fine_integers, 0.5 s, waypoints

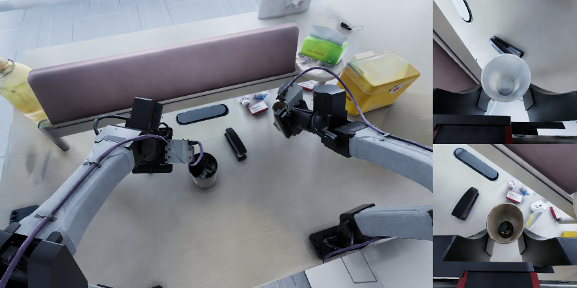R 370 -254 134, 82 29 -50, 45 -86 24, 47. L 364 176 145, 43 -10 -90, -87 25 -44, 66. Camera -24 80 747, 50 -15 -85, -29 -96 0
36959,-25409,13379,-25618,-8327,-15597,4652,36412,17551,14484,-16977,22402,-4974,6585

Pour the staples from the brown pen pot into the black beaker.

35453,-17770,15102,-23606,-15052,-13182,4043,39306,20253,15718,-20400,17857,-10286,5985
